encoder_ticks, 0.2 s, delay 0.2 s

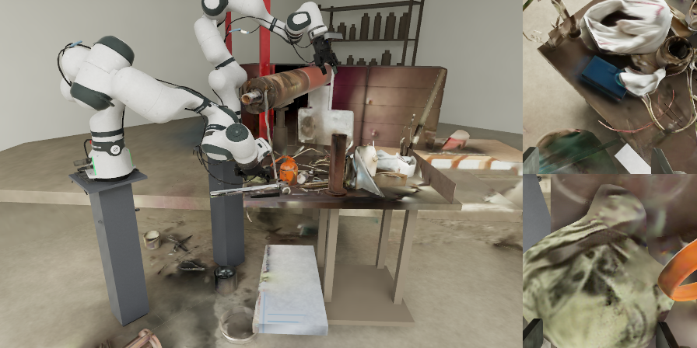R joints 151 -69 -123 -117 -21 148 -92, 418 102 7, -37 60 -71, 85 52 0, 89. L joints 21 -29 29 -138 -10 130 54, 352 648 386, 47 -2 -88, -1 -100 1, 89. Camera 1351 -770 505, -68 65 -35, 69 72 0
3766,1261,647,721,1804,3732,1002,89,2286,1723,2378,476,1934,3527,2663,89

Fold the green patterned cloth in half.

3761,1272,655,715,1806,3725,1007,89,2286,1723,2378,476,1934,3527,2663,89
